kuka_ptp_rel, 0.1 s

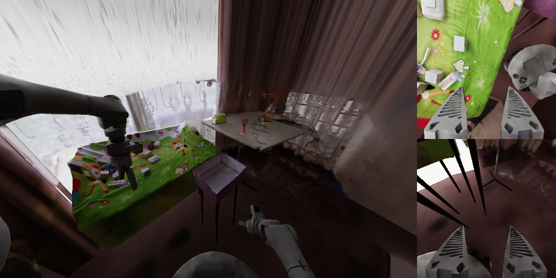R joints -68 1 0 -101 -1 -53 1, 431 -226 -257, 50 1 -87, 0 -100 -1, 119. L joints -73 53 142 -86 -66 72 -43, 453 450 105, -13 9 -99, -54 -84 0, 119. Base. Camera 41 25 598, 87 1 -50, 0 -100 -1

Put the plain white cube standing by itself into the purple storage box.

SET_base({forward 4.2, left 2.9, turn_left -0.36})
